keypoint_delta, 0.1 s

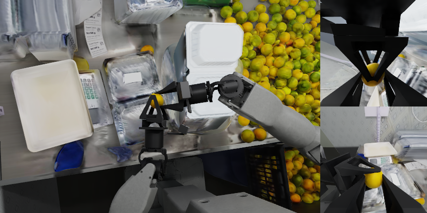R 128 661 122, -90 41 -13, -14 0 99, 38. L 118 669 125, 1 -7 100, 40 91 6, 43. Base. Camera 901, 19 97 15, 98 -20 0

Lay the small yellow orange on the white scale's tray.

R500500500499500505501500496 L500500500496492500503507501 B500500500
